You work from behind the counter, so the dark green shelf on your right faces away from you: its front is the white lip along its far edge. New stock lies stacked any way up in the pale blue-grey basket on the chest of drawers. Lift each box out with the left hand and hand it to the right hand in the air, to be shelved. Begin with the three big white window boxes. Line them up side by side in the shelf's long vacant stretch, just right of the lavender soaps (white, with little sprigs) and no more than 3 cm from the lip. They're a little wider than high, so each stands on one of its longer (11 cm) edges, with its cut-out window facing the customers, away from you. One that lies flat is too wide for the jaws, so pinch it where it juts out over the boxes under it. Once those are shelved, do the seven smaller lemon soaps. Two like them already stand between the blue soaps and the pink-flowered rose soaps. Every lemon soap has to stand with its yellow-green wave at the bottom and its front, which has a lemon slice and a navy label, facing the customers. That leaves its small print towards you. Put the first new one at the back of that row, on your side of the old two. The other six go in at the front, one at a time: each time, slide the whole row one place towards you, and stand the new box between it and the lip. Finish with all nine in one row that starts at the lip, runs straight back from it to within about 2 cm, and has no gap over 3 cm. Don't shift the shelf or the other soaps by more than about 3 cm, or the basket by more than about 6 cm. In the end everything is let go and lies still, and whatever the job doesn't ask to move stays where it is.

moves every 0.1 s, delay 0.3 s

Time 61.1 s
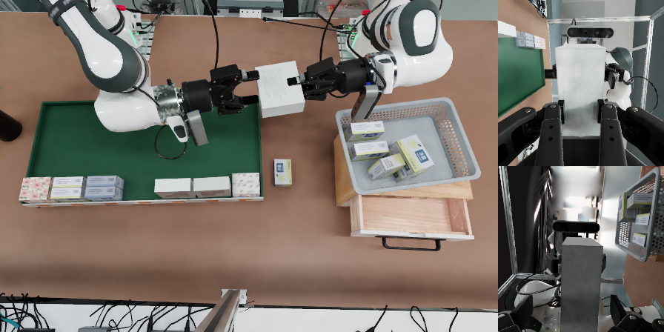C571 R506643348598501518500600495087e373605426 L519645347401507485493400501034e619589460

R504497491502504497500 L495488499497500504490
R503497491502504497500 L495490499497500503490
R503497492502504497500 L496493500
R503496492501504497500 L497497500
R502498494501503498500
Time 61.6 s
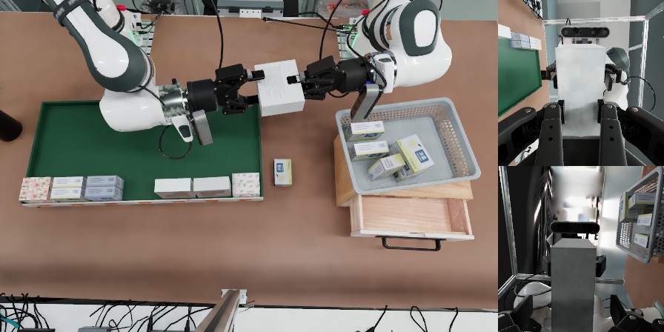C571 R508642347598500518501600495087e374606425 L519643347401504485496400503034e619589460

R502499496
R501500498
hold
hold
hold
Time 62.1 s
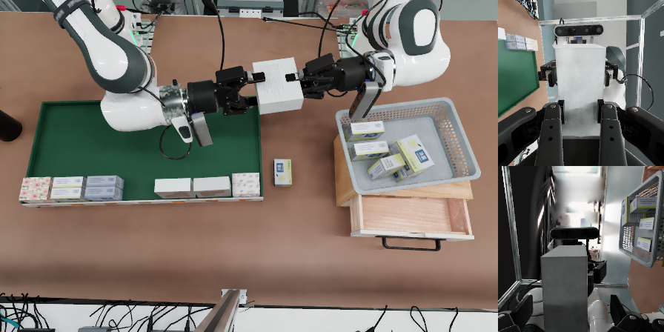C571 R509642345599498515502600497087e374606425 L518641347401502485497400505034e619589460

hold
hold
hold
hold
R500498500499500501460
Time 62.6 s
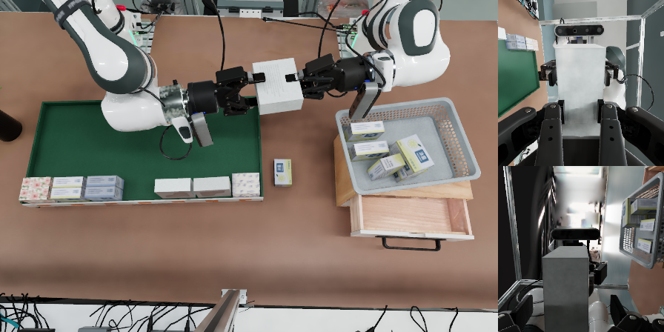C571 R509642345599498515503600496087e374606424 L518641347401502485497400504034e619589460

R500497500499500502460
R501497500499500502460
R501499501499500502460
R500500502500500502460
R499502503500499502460
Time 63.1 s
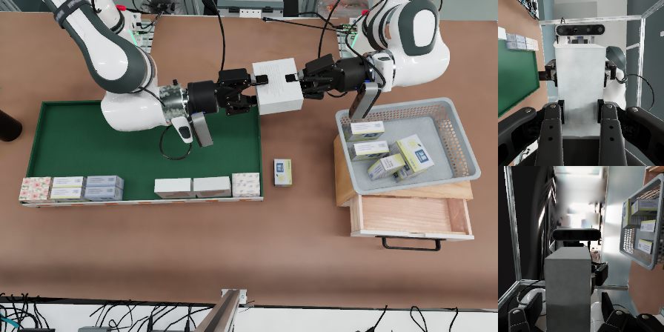C571 R509641345599498514503600496062e374606425 L518641347401502485497400504034e619589460

R499501503500499502460
R499501503500499502460
R498501503500499502460
R499501503
R499501503
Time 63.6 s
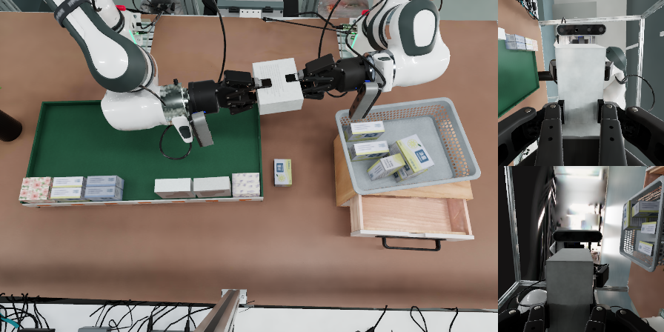C571 R510641345599498514503600495040e374606425 L518641347401502485497400504034e619589460

R499501503
R498501503
R499501503
R499501503
R499501503
R499501503
R499502503
R499502502
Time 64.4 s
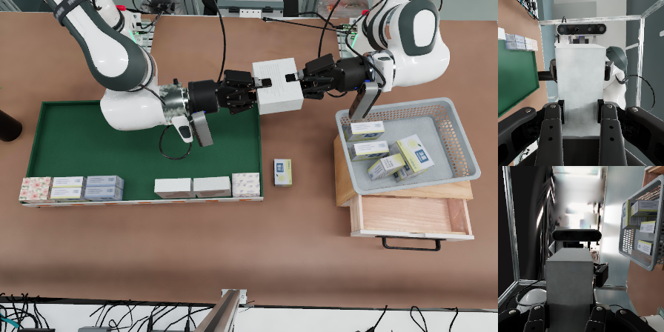C571 R510641345599499515502600495040e374606425 L518641347401502485497400505034e619589460

R499502502
R499502502
R499502502
R499502502
R499502502
R499502502
R499502502
R499502502 L502501499500500500540
R500501502 L502500499500500500540
R500501502 L508500500500500500540
L513499501500500500538
R499495496 L523501504501501498526
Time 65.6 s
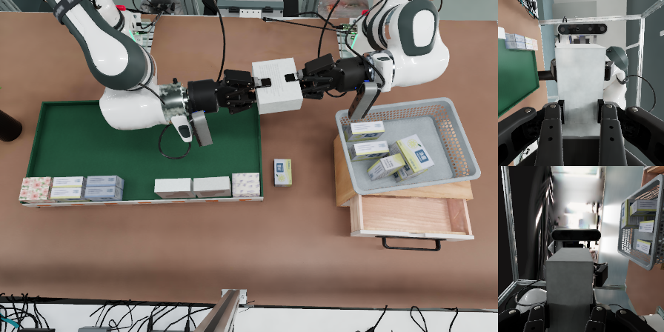C571 R509641345599500515501600495040e374605425 L518641347401502485497400504038e619589460

R498492493 L532503508501502495514
R493496491497499500490 L537509510504503487500
R488500490495497501490 L539513511506503480500
R472512485490491507490 L532518508509503470500
R458521480485487511490 L524522503509502463500
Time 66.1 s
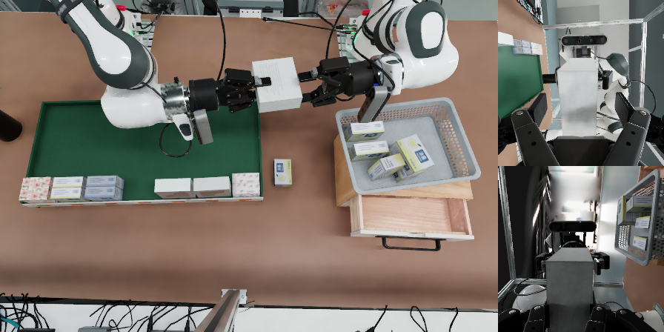C571 R509643347599502515499600495040e374605426 L524643344402506483493400505080e620589460

R441530472480482516490 L516525498510502458500
R432536465477479518490 L511528494510502456500
R429541462476477520490 L508532491509501455500
R431544460476476520490 L506537487508501456500
R433547460475474520490 L500544485505499457500
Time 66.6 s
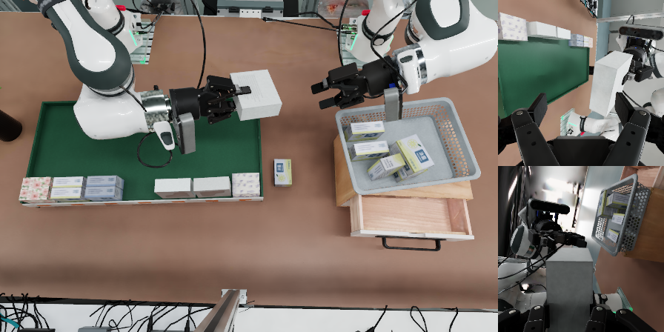C571 R494650344594522527485596476040e372606424 L536653344413548489452412497080e620589462

R435548460473473520490 L496549486502498458500
R436550460473473520490 L488553489496496459500
R436550460472472520490 L482555494492496461500
R436551462473472521490 L476557500486496465500
R435551463473472521490 L473560504483496468500
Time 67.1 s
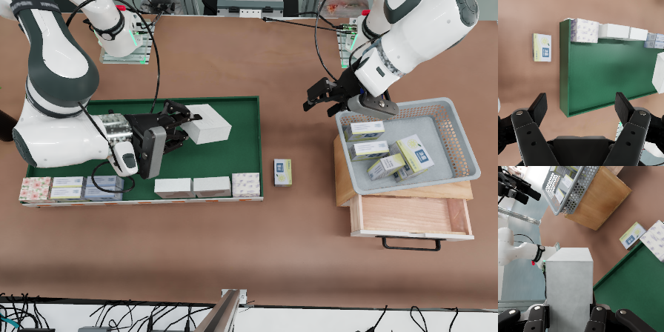C571 R462667333569561539468574440040e370613415 L539667341454589492412454493080e615590456

R433551465473472522490 L475564508480497474500
R432551466473471522490 L478569511478498478500
R435549469474472522490 L485573513479499484500
R437548476476473521490 L490574514480500488500
R446541485480477518490 L497574514483501493500
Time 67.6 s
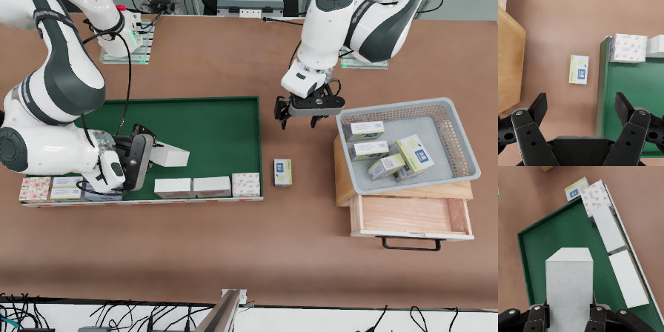C571 R433684319534590528474538411040e372617412 L530687340497595470400494492080e608592447

R453534492483480516490 L502573513485502497500
R467525499489484511490 L506573512486503500500
R478519503492487508490 L509573512487504501500
R490513505496490505490 L509570512488504502500
R497509505498493503490 L507566512489504502500
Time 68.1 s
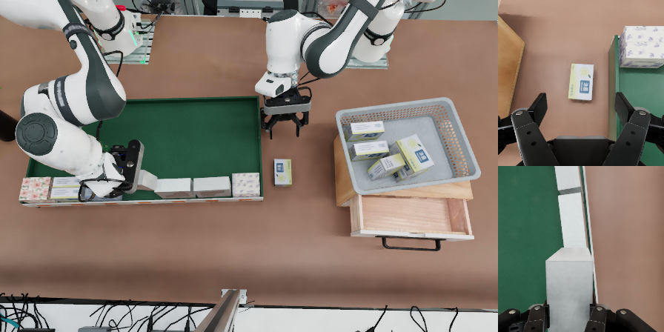C571 R410698307505600505493506400040e372612417 L525714344508584446400505493080e601597439

R501507505499494502490 L505555511491504502500
R503506503500495501490 L503546509492503502500
R503507502500495501490 L503531506494502501500
R503507502500495501490 L503519503494501501500
R502507501500496501490 L502508499495501500500
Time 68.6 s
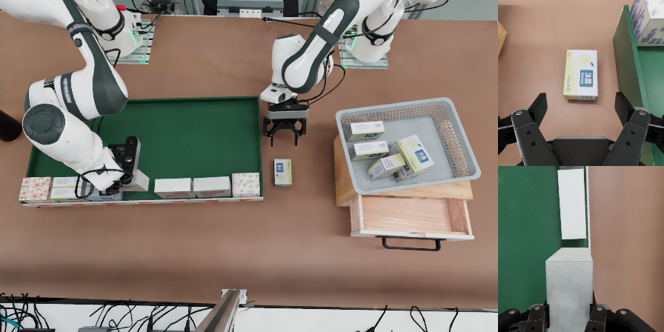C571 R406700308499600501498501400040e372609420 L528739347502576435400501498080e594603429

R502505501 L501501498496500500500
R501503500 L501498497496500500500
L501497497497500500500
L501497498497500500500
L500497498497500499500
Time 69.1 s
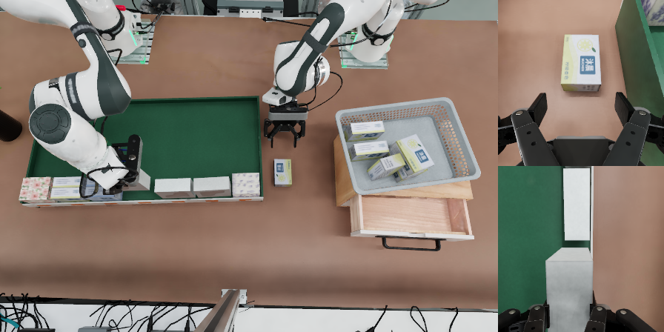C571 R406702309498600501502501400040e372609421 L528746349500574433400500500080e591607426

L500497499497500499500
L500498500
hold
hold
L502500500
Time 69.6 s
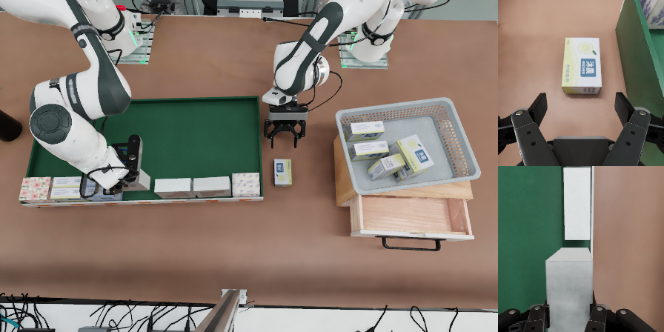C571 R406702309498600501502501400040e372609421 L528746348501573431400500500080e591607426

L502500500
hold
hold
hold
R501501499 L501502498
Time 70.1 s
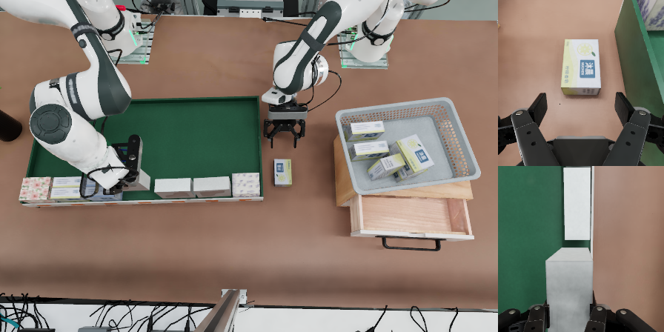C571 R406702309498600501502501400040e372609420 L528746348501572431400501500080e590607426

R501503499 L501504496
R501510499 L501511490
R501518499 L500518484
R501532500 L499526477501501501500
R501545501 L497532472
R500554502 L496534472
R499558502 L495534473
R498552502 L494529478
R498544502 L493524482
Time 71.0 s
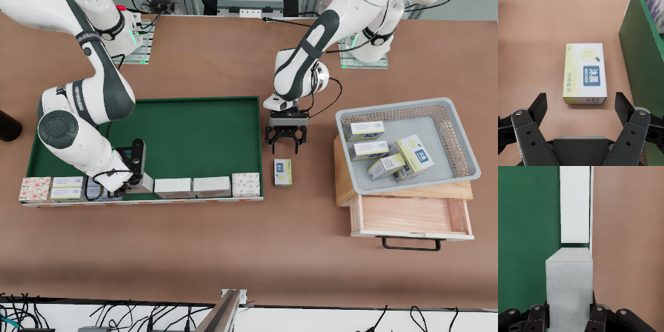C571 R407709308499600500503500400040e372610419 L530750342501571429400501500080e589610423

R498531502 L493518488
R498522502 L494513492
R498513502 L494509495
R498508503 L495506496
R498506503 L496505497
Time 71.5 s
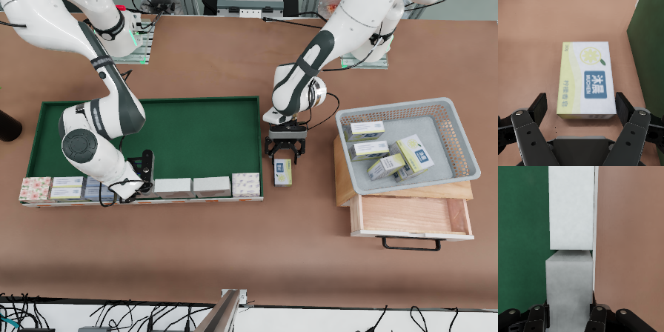C571 R407726308499600501504501400040e373615414 L529757336501571430400502500080e586616417

R498505503 L496506498
R498504503 L497506498
R498504503 L498506498
R498504503 L498505498
R498504503 L498503499
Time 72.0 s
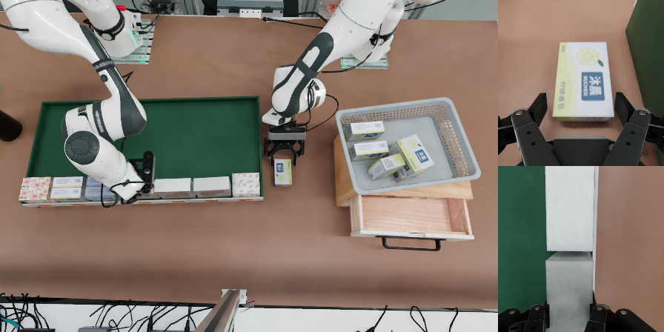C571 R407728308499600501504501400040e373615414 L529758335500571430400501500080e586617416

R499503502 L498501500
L498500501
L499498502
L499498502
L500498501
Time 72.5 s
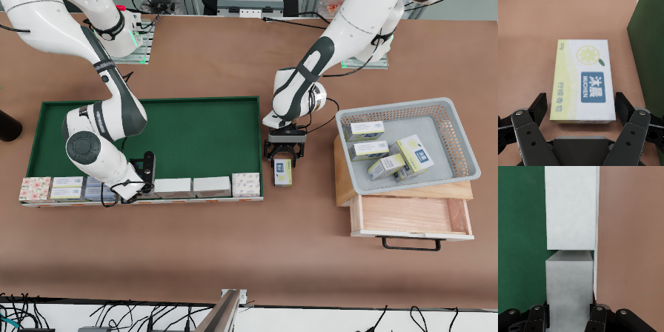C571 R406729309498600501503501400040e373615414 L528760334500572431400500500080e586619414

L501498500
L502498500
L502498500
L502498500
L502498500
L501498500
L501498500
L501498501
L501498500
L501498500
L501499500
L501499501
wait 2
R500499500500500499540 L501499501500501499460
R500499501500500499540 L501498501500501499460
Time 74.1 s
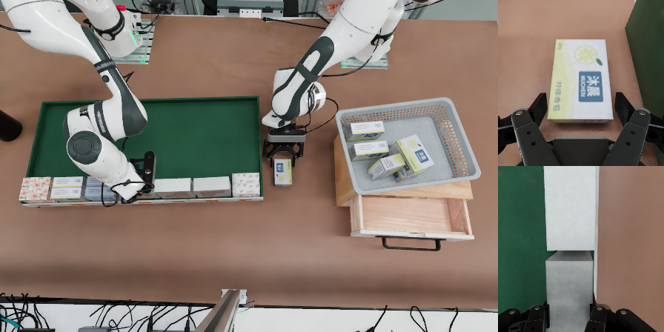C571 R407730309498600501502501400040e374615414 L528760335499572431400500501080e586619414

R500499501500500499540 L501498501500501499460
R500500501500500499534 L501498501500501499460
R500497502501500499520 L502493501500501499460
R500494502501500500507 L502488501500501499460
R503483504502502498500 L502472501500500500460
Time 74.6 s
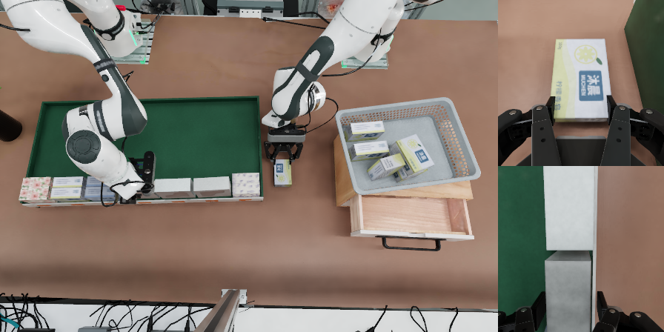C571 R407729308498600500502500400067e374615414 L528759335499572431400500501054e586618415

R505471505504504497500 L502457501
R514458510508510494500 L499440502
R524449512511516490500 L497428504501499502490
R537446514516524485500 L487422507501498506490
R547448516519529481500 L479422509501497509490
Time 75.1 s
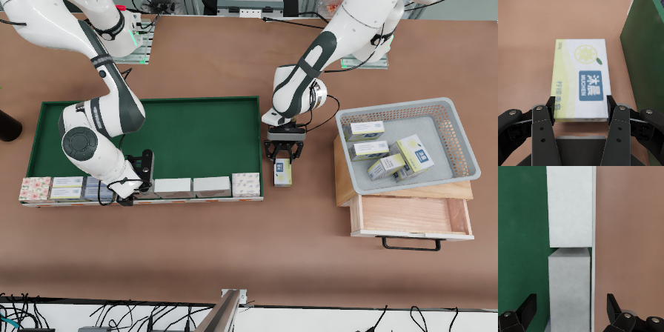C571 R406724309498600501500501400081e373614415 L527754334499571430400501502054e588615417

R553451516521533479500 L466424511500496514490
R555454515522534478500 L454428512500495517490
R556455515523535477500 L445431512500495520490
R556455514524535476500 L438432511500494521490
R556454514524536476500 L432431508500493523490
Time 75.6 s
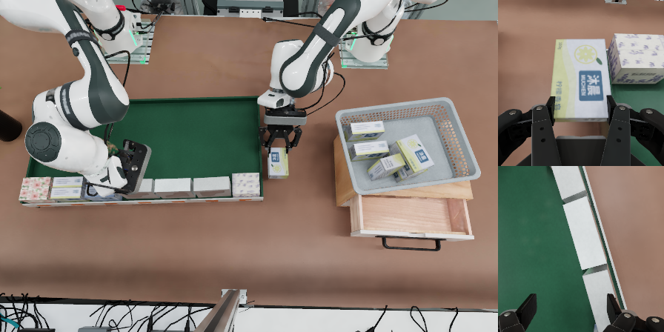C571 R418704316518597516470521407081e372612417 L519726334494570428400492500054e595604428

R555452516524536477500 L428430505500493525490
R554449518524535477500 L429433504500493524490
R553447523524535477500 L432437503500493524490
R551452523522533479500 L442447502501494520490
R548458523520532481500 L451455500501494518490
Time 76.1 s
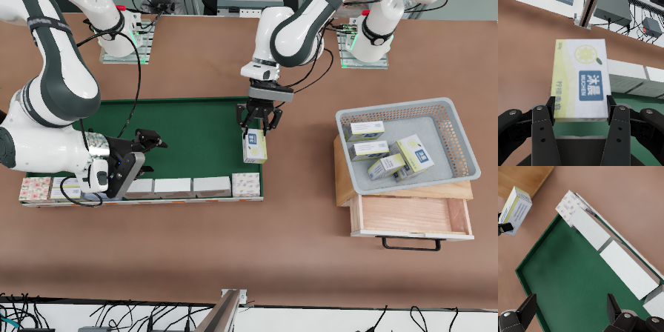C571 R437687321553582524443555439081e369611418 L498701339481565426405468496054e596599436

R544470522516526485500 L463468499501495513490
R542479520513522487500 L472478497502495511490
R538493516509515491500 L481488497503496507490
R537502511507511493500 L486495496503496506490
R536510507504507495500 L489498495503497504490
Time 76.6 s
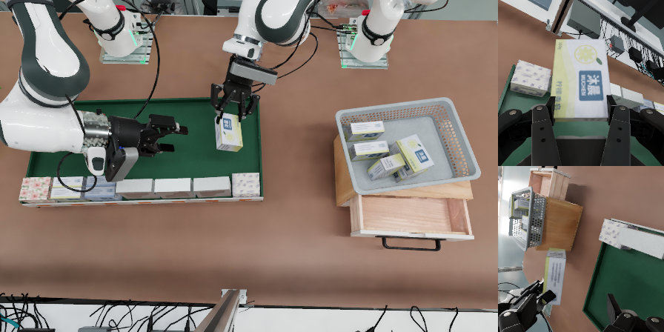C571 R456671327577562516442578478081e368604426 L481683341472558424413450494054e595599438

R536513504503504495500 L489499496503497504490
R532512501502503496500 L489499496503497504490
R530510498501502496500 L489499496503497504490
R526508495501502496500 L489500496502498503490
R523506494501502495500 L491502496
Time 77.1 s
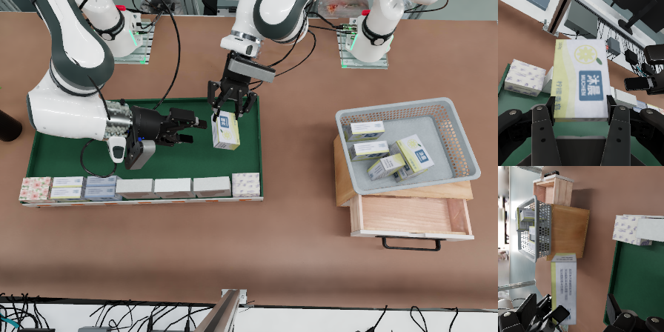C571 R467674332581558511443581488081e370601431 L480681341471558424415448493054e595599438

R520503494502502495500 L494504496
R517501493502502495500 L497504497
R514499493501502495500 L499502498
R512497492501502495500
R511496492501501495500 L501497501
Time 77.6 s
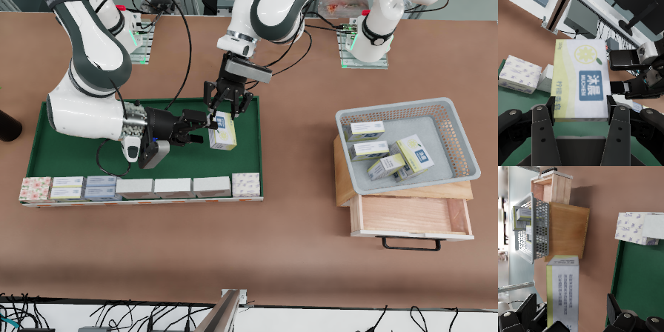C571 R473678334581558511443581489081e372602429 L477680341471558424417446490054e593600437

R511496493501501496500 L502497502
R511496493501501496500 L502498502
R510497493500501496500 L502498502
R508497493500501497500 L502498502
R505498494 L502498501
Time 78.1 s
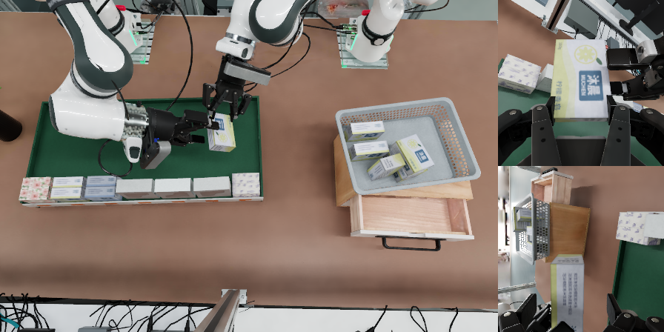C571 R474678334581557511444582490081e372602429 L476681340471559424417446490054e593600436

R502498496 L503498501
R501499498 L503498501
L503498501
L503498501
L503498501
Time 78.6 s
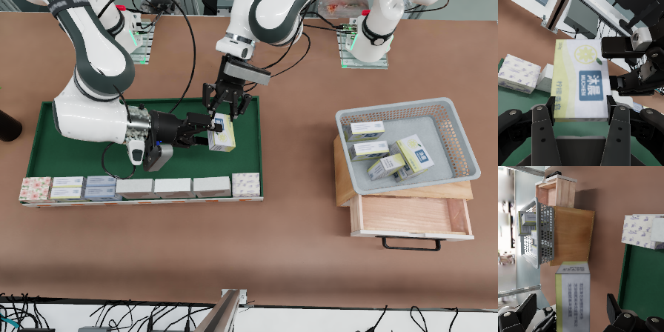C571 R476678332583555510446584491081e373603427 L476681340471559424417446490054e593600436

L503499501
L502500502
L502501502
L502502502
L502502502
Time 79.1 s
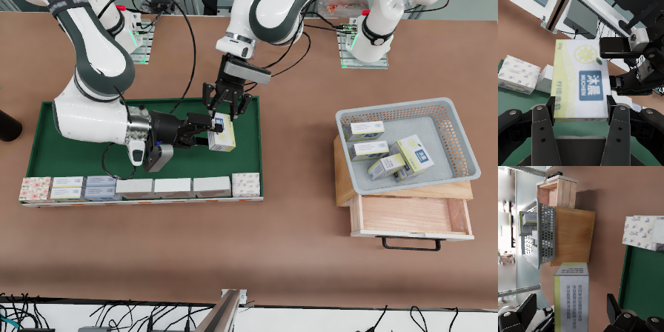C571 R476678331583555510446584491081e373604427 L476680340471558424417445490054e593600437

L502501502
L501500501
hold
hold
hold
hold
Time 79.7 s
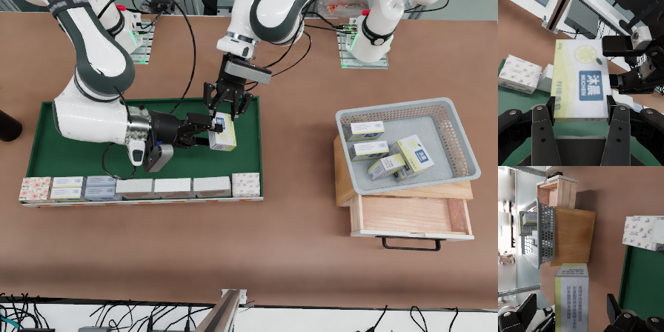C571 R476678331583555510446584491081e373604427 L477681340471559424417446490054e593600437

hold
R499500501500500500460
R499500501500500500460
R499500501500500500460
R500501501500499500460
R500500501500500500460
R500500501500500500460
